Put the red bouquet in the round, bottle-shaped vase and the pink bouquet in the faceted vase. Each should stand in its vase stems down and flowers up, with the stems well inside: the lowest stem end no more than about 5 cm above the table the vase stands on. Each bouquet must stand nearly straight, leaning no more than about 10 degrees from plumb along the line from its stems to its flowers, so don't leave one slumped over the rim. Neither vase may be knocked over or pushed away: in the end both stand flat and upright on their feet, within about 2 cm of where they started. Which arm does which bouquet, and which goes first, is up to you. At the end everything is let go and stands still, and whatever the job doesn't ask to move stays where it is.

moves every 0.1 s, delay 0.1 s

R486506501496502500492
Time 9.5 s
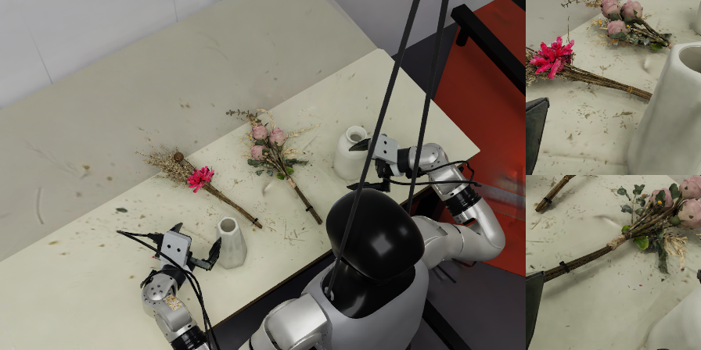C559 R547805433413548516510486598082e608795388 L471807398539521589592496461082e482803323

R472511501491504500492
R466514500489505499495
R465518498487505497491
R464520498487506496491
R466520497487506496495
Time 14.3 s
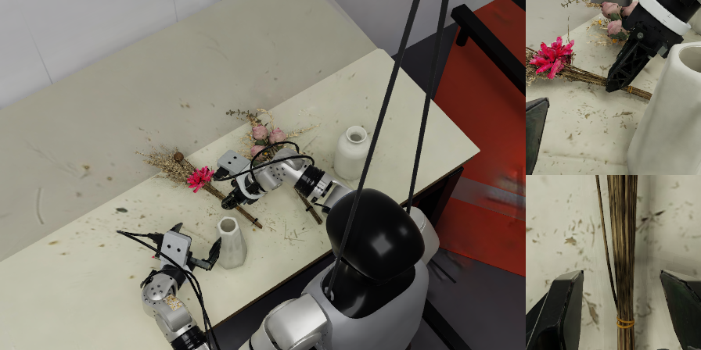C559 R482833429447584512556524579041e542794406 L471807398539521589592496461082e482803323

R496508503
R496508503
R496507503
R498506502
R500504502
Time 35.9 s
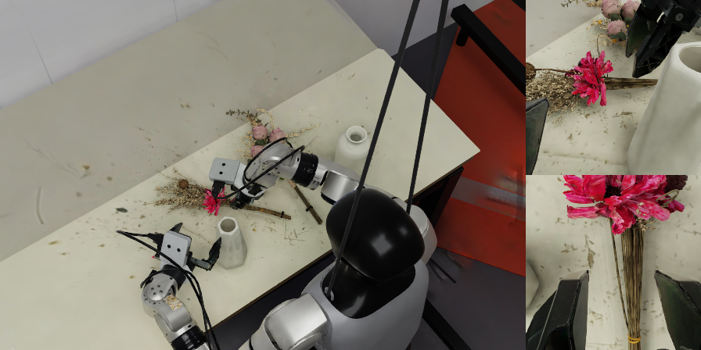C559 R486824424463592513525497597035e540783411 L471807398539521589592496461082e482803323

hold
R495509503502501499505
R490515506503502499505
R491513507504502499500
R492511509504502500500
R493510507503502500500
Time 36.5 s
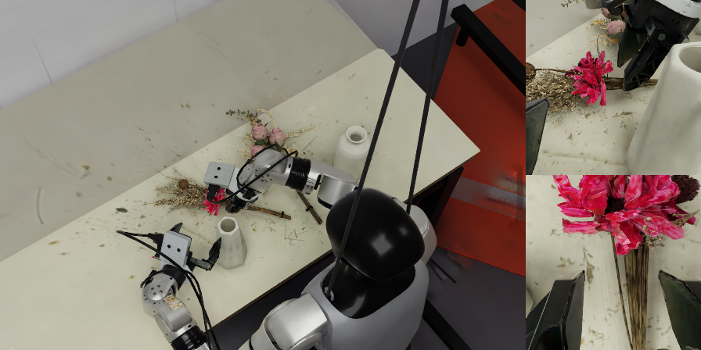C559 R483829425464592515527495596040e537783409 L471807398539521589592496461082e482803323

R493510507503501500500
R496507507503501499500
R497505506503501499500
R497505505
R497506505
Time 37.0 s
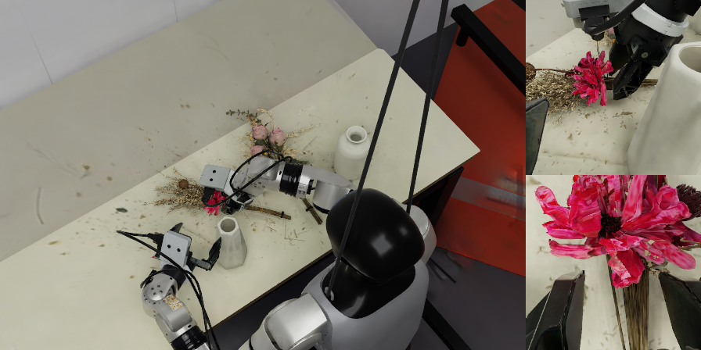C559 R481833427465592518528492596040e535782406 L471807398539521589592496461082e482803323

R497506505503500500500
R497506505
R498503504
R500501504
R500498503502500500461
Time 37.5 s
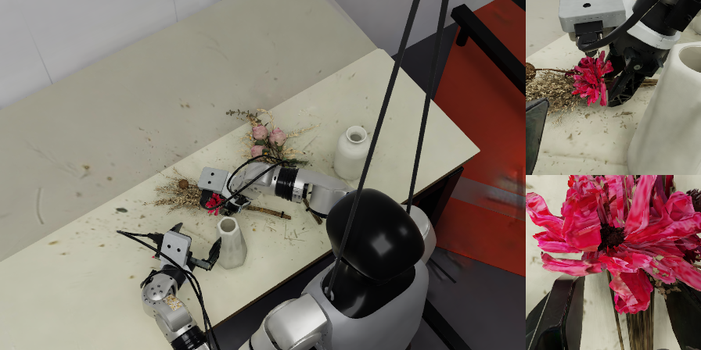C559 R480836427465592519529491595040e533782404 L471807398539521589592496461082e482803323

R500498502501500500461
R500498502501500500474
R501499502501500500477
R501499502501500499477
R500499501501500500477
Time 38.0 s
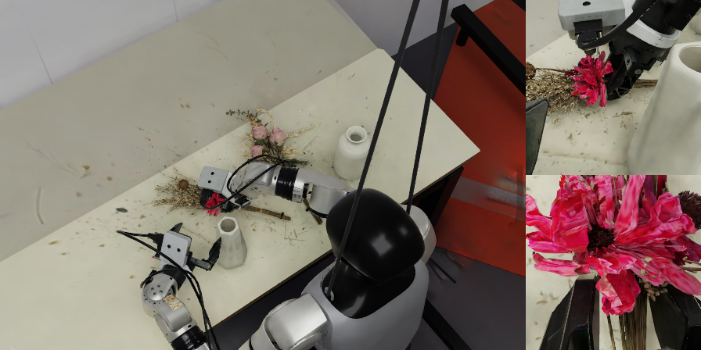C559 R480835428465591520529490595024e533782404 L471807398539521589592496461082e482803323

hold
hold
hold
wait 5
R501488501500500507490
R503476503501500515490
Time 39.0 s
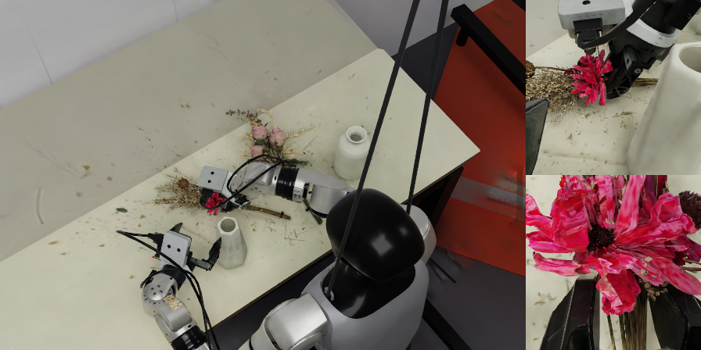C559 R480835428464591521529490595024e535783405 L471807398539521589592496461082e482803323

R501464503499499521490
R495456500498497524490
R497454505497498524490
R499455507496498524490
R503454508496498524490
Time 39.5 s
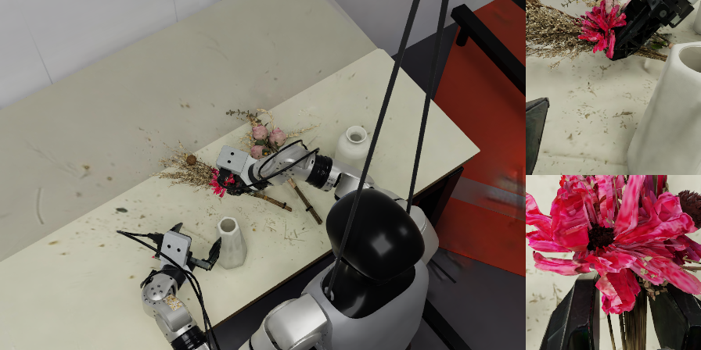C559 R483822433441578521532499595024e549789413 L471807398539521589592496461082e482803323

R505452509496497525490
R512451510498497526490
R516452511499498526490
R521451511500498526490
R525449512501498526490
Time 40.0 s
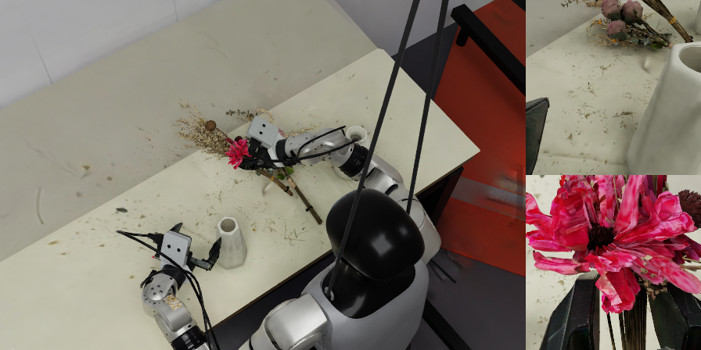C559 R490805440419555519530512595024e564791417 L471807398539521589592496461082e482803323

R531448514502499526490
R534448513503499525490
R539450513504499525490
R543448513506500526490
R547450513507501525490
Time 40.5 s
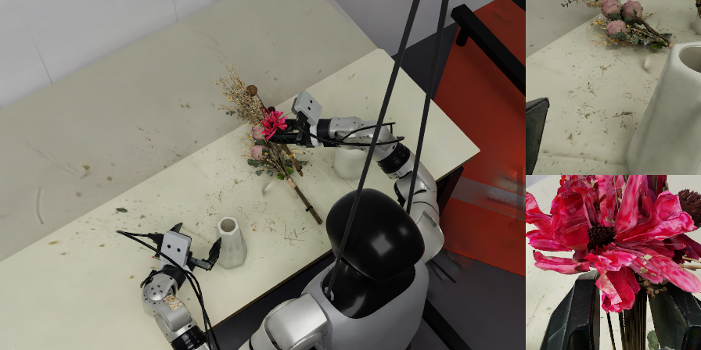C559 R505787446405525520525518595023e580793415 L471807398539521589592496461082e482803323

R550452512508501524490
R547457511508502520490
R543464509508502517490
R540470509507503515490
R541475508506503513490
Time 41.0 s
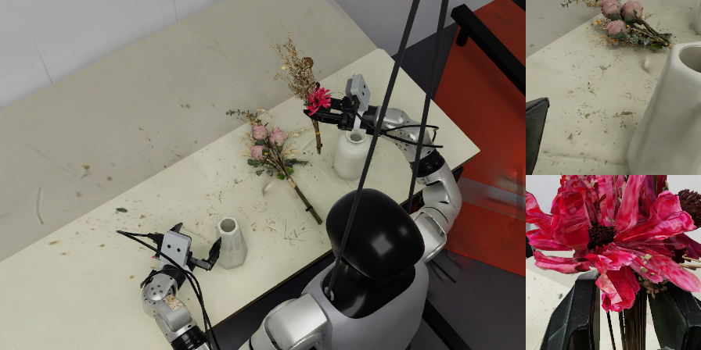C559 R524772450403496523522515596023e592794408 L471807398539521589592496461082e482803323

R543478508506504511490
R541481507506504510490
R530485505505503507490
R525489504504503505490
R523493504503503504490
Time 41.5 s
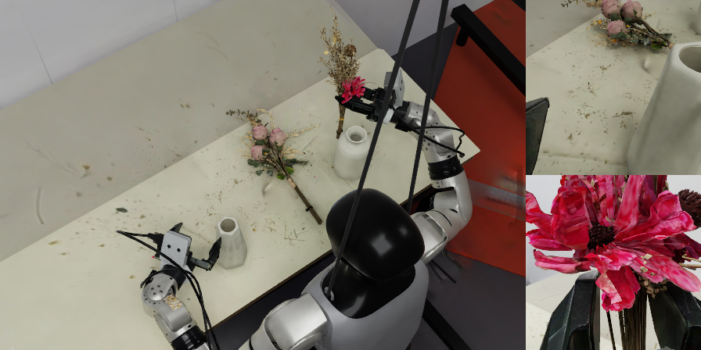C559 R539765453405481526524511596023e597795404 L471807398539521589592496461082e482803323

R523493504503503504490
R520494503503502503490
R518496503502502502490
R515497503502502501490
R513497503502502501490
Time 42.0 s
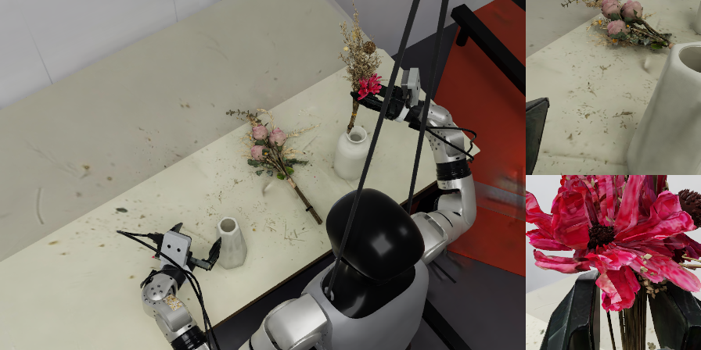C559 R546763454407476527526509596023e598795403 L471807398539521589592496461082e482803323

R512497502
R512497502501502501490
R512497502
R509498502
R506499501
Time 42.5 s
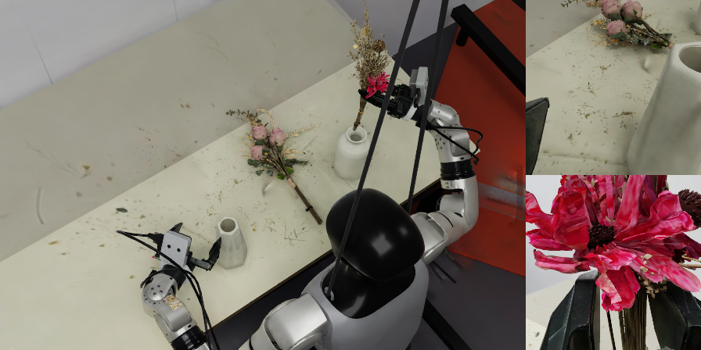C559 R550762455408474528527508596023e599795402 L471807398539521589592496461082e482803323

R504499500
R504499500
R503499500
R503500500
R503499500
R502499500
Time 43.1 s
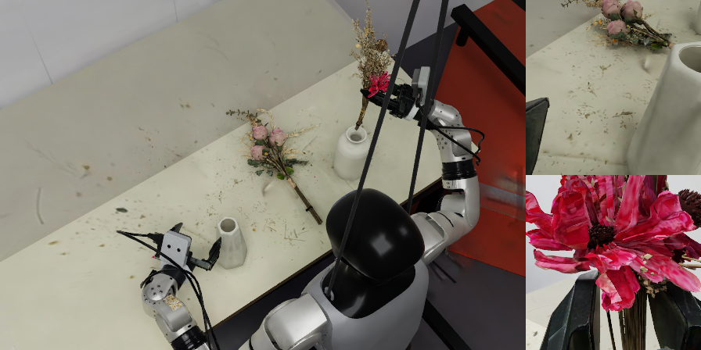C559 R551762455408474529528508596023e599795402 L471807398539521589592496461082e482803323

hold
hold
hold
R498508500501501499490
R495515499501501497490
R494523499501501496490
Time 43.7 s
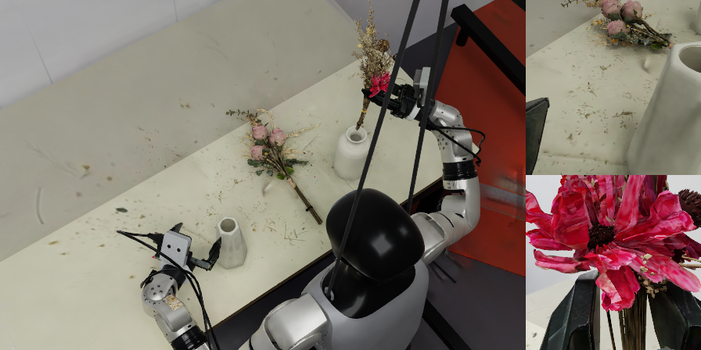C559 R551763455408474529528507596023e599795401 L471807398539521589592496461082e482803323

R495527499501500496490
R497533499
R498537500
R499542500
R499544500
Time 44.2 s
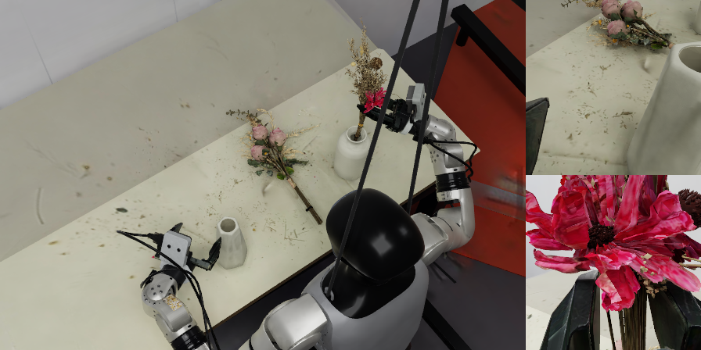C559 R550775454408476530529506595023e598801397 L471807398539521589592496461082e482803323

R498530499
R498528499
R497528498
R498530499
R497525499
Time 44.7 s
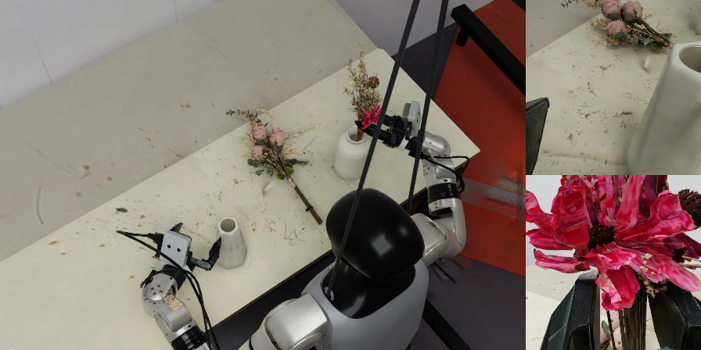C559 R551790454408476530530506595023e594805394 L471807398539521589592496461082e482803323

R496521499
R496517498
R496514498
R496511498
R496511499
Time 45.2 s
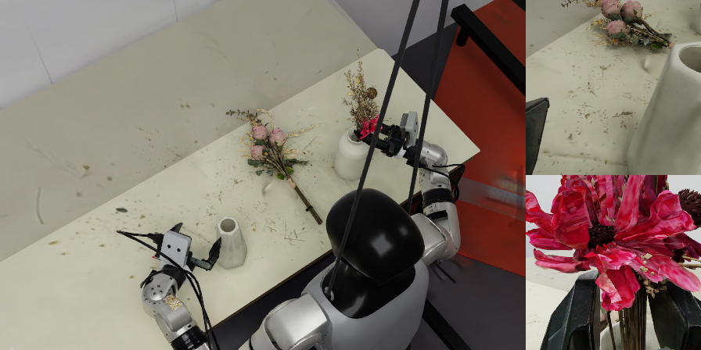C559 R551796454408476530530505595023e592807394 L471807398539521589592496461082e482803323

R496511499
R496511498
R496509498
R495506498
R495504498
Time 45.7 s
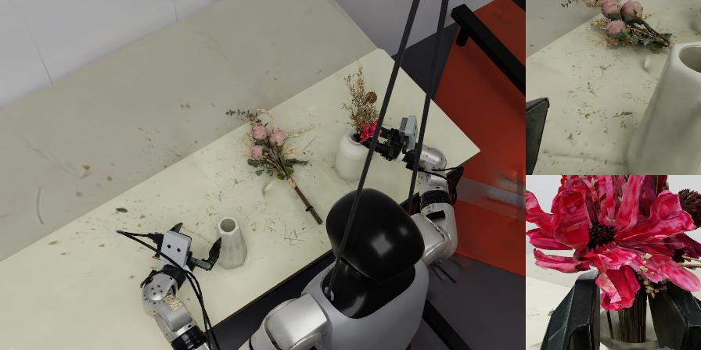C559 R552799454408476531530505595023e591808394 L471807398539521589592496461082e482803323

R495504498
R495504498
R495504498
R495504498
R496503498
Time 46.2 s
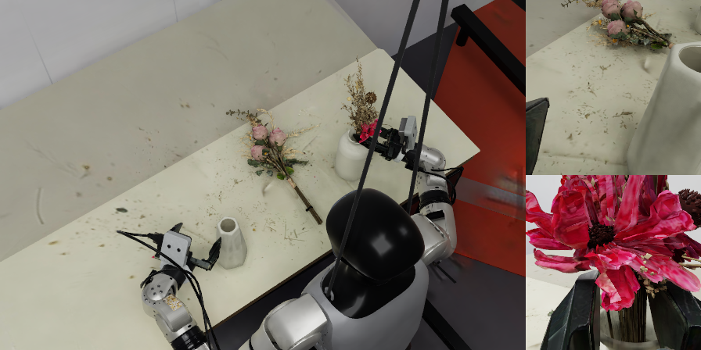C559 R551799454408476530530504595023e591808394 L471807398539521589592496461082e482803323

R497503499
R498503499
R499503499
R500502499
R500502499
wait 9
R500502500499500500525
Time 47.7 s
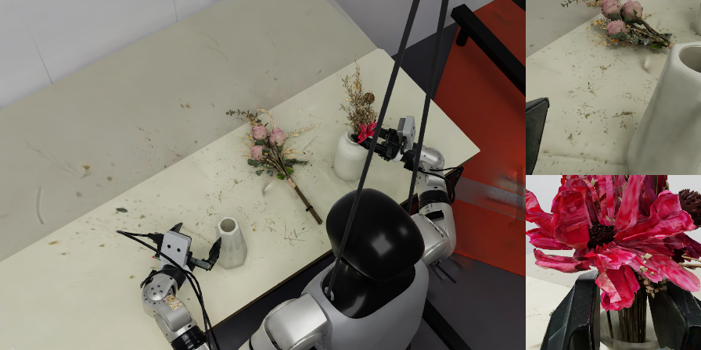C559 R551799454408476529529504595023e590808394 L471807398539521589592496461082e482803323

R500503500499500500525
R501505501499500500520
R502507503
R502507503
R501508503
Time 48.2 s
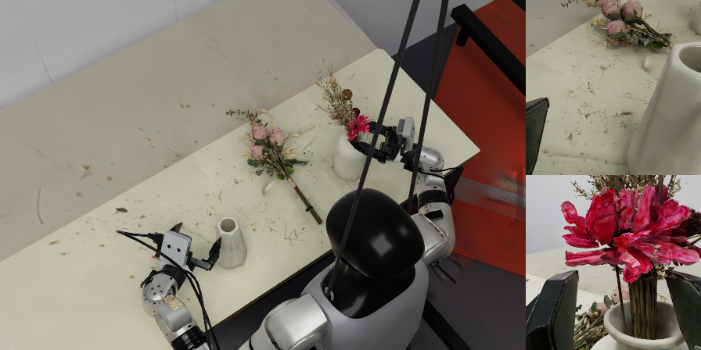C559 R550800453407475527527502596046e590808394 L471807398539521589592496461082e482803323

R508510500497502500500
R516512498497502500500
R523511494496502500500
R525509491496502500500e516496490
R519503491e515495492
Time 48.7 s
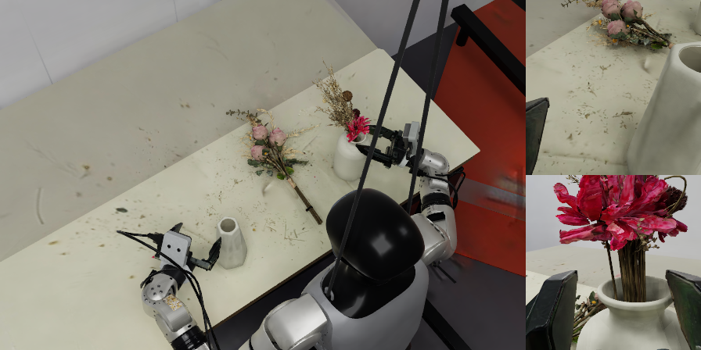C559 R555803452407476529529505596047e591808393 L471807398539521589592496461082e482803323

R514497492
R512486497506501503500
R511487496506501502500
R511486498506502502500
R510486499506502502500
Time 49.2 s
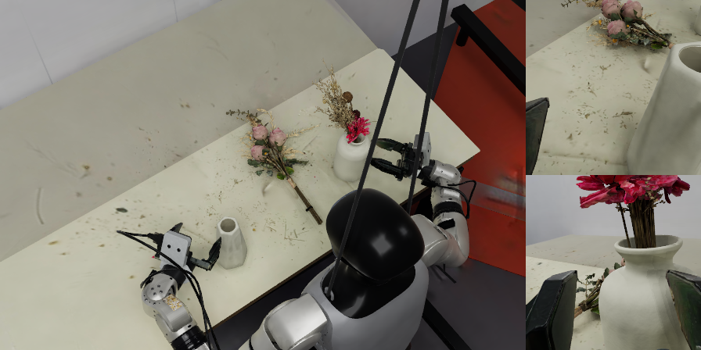C559 R560807447406480529527510596048e596807389 L471807398539521589592496461082e482803323

R510487499506502502500
R510487499506502502500
R510488499505502502500e509494498
R507487501505502502500e508494500
R504489503505502502500
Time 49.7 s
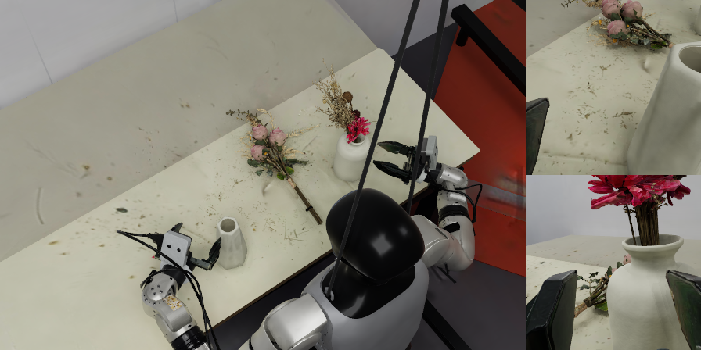C559 R563807444406479528527509596048e598806387 L471807398539521589592496461082e482803323

R502489505505503502500
R503489505505503502500
R503489505505502502500
R503489504505502502500
R503491504504502501500
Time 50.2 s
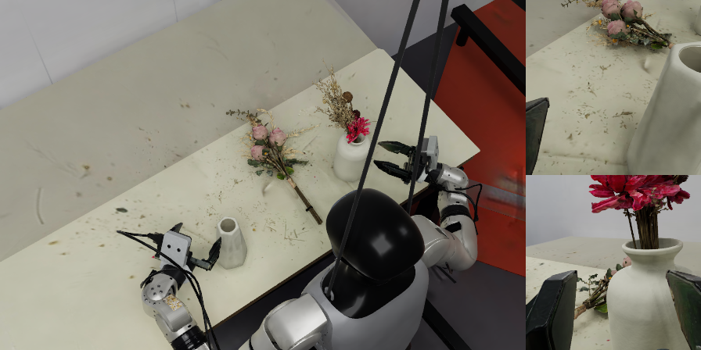C559 R563806445407478529528508596048e599806387 L471807398539521589592496461082e482803323

R503494503503501501500
R501496501
R501498501
hold
hold
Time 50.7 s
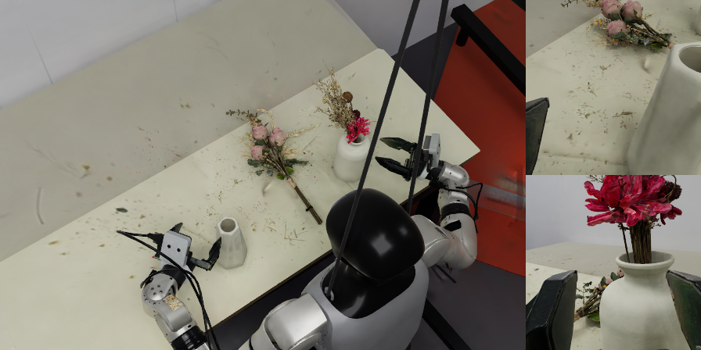C559 R564804445407476529529505596048e599805387 L471807398539521589592496461082e482803323

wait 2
R496498504499503495500
R492496508499505490500
R491497504499503490500
R491498504499503491500
R492499505498503491500
R492499505499503490500
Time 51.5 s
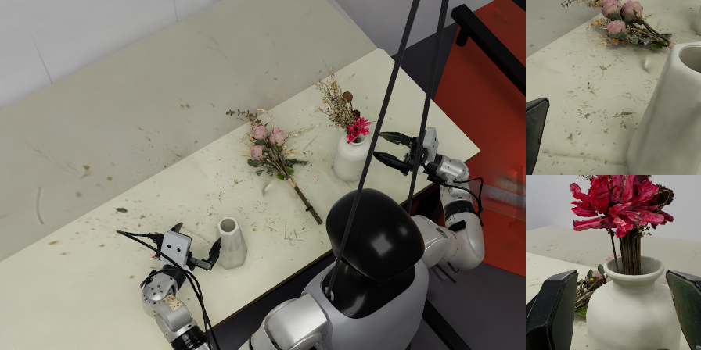C559 R562802448407486535535502594048e602803386 L471807398539521589592496461082e482803323

R494501503499502493500
R495501503499502494500
R495500504499503493500
R494499504499503492500
R494499504499503492500
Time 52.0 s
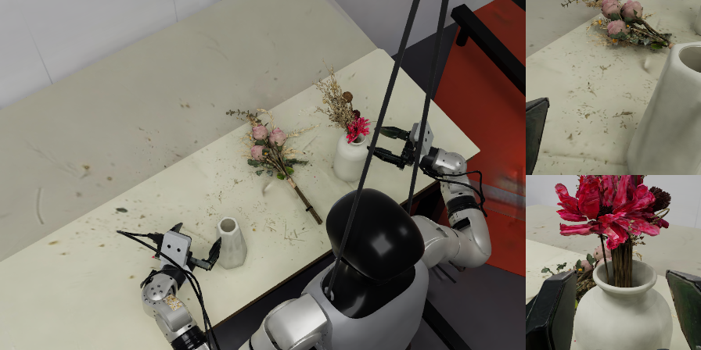C559 R559801450408497539539499592048e604801387 L471807398539521589592496461082e482803323

R496501502499502495500
R498502501499501497500
R500503500
R500503500
hold
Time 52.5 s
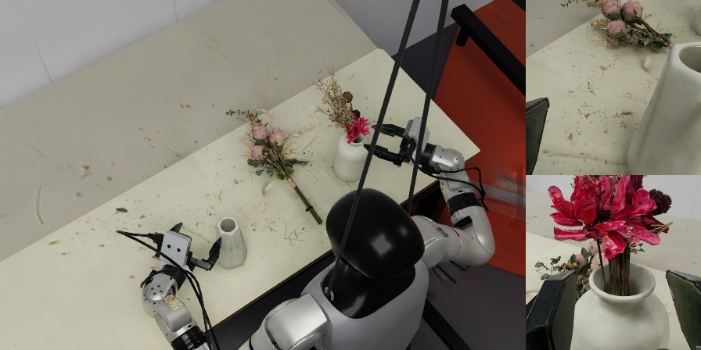C559 R558800451408501540540498592048e605799387 L471807398539521589592496461082e482803323

hold
hold
hold
hold
hold
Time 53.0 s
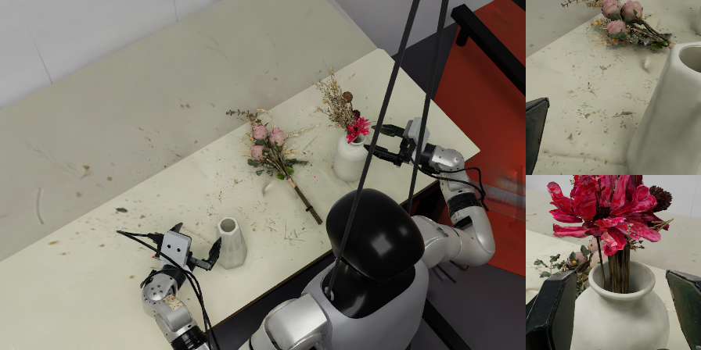C559 R558801451409502540540498591048e605799387 L471807398539521589592496461082e482803323

hold
R492500503
R486500505500501500500
R483499506
R487500505500501500500
R489500505
R490499504
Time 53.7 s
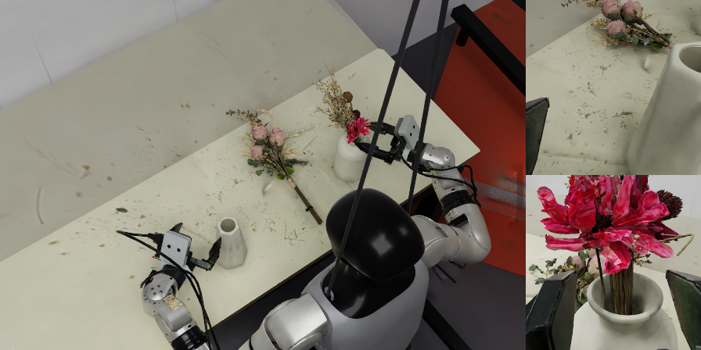C559 R553801453409503542542498591048e603800389 L471807398539521589592496461082e482803323

R490499504
R491499503
R491499503
R492499504
R494499503
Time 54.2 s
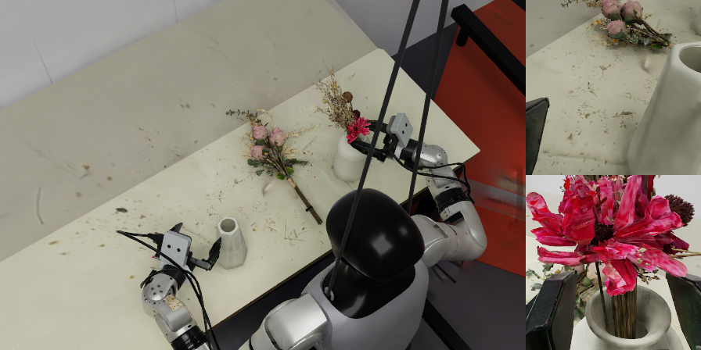C559 R549801455409503542542498591048e602801390 L471807398539521589592496461082e482803323

R497499502
hold
R499499501500501501460
R499499501500501501460
R499499500500500501467
